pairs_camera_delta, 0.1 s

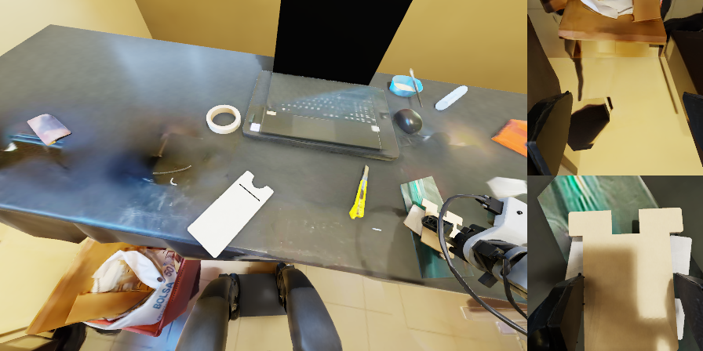R 379 114 351, 28 -7 96, 83 53 -20, 64. L -474 211 251, -38 37 85, -16 88 -45, 78. Camera 381, 5 -45 -89

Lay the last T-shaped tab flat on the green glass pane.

R: position x=+6 y=+5 z=+4 rotation rx=-0.2 ry=+1.0 rz=+0.0 grip=+15 | L: grip=+2
